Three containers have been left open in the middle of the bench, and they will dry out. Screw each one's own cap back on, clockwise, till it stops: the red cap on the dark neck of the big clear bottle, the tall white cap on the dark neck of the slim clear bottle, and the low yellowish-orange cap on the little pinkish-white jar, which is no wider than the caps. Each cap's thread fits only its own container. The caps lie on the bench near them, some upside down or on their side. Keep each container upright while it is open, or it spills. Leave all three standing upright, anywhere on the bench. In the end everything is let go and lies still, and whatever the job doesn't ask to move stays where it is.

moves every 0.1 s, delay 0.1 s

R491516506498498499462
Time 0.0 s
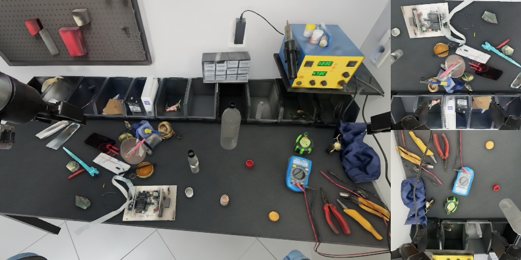C550 R597587318503588547400499509088 L416588332503589546400500507087

R482531513496497499462
R471550521494494498464
R468556524492493497481
R465561525490490497500
R465560526489490497500
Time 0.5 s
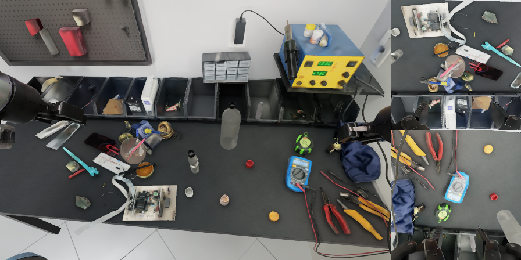C550 R587605325503592540400502501050 L416588332503589546400500507087

R465561526489489497500
R464561526489488497500
R464561526489487497500
R464560527488487498500
R463560528488488498500
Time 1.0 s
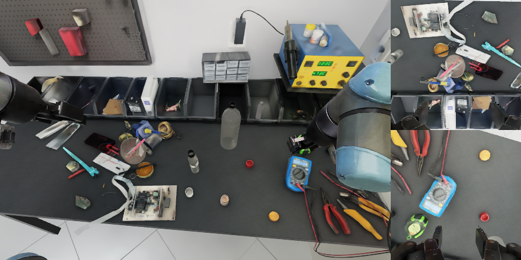C550 R571632336502597524402506482050 L416588332503589546400500507087

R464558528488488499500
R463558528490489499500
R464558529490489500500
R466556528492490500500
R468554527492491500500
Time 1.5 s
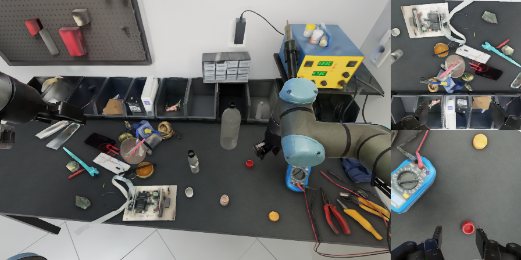C550 R554659348501600507407503464050 L416588332503589546400500507087

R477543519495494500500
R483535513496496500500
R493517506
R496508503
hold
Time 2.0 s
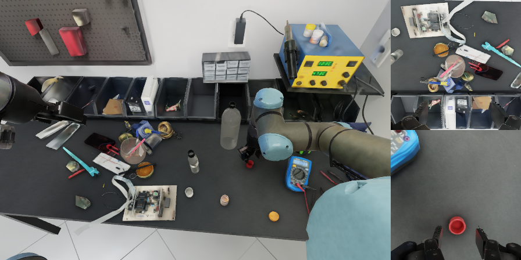C550 R546675355500600500410500457050 L416588332503589546400500507087

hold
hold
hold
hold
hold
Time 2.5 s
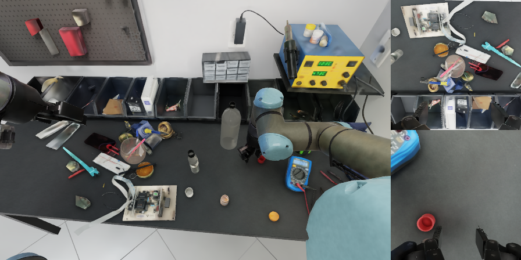C550 R546675355500600500410500457050 L416588332503589546400500507087

hold
R520496508500489500500
R541493515500478500500
R544497517500477500500
R529504513500484501500
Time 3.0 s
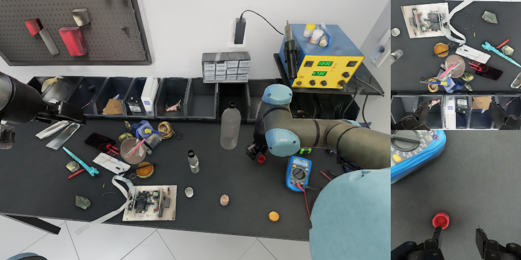C550 R554674358500600500418500443050 L416588332503589546400500507087

R511506507500493501500
R505502504500497500500
hold
hold
hold
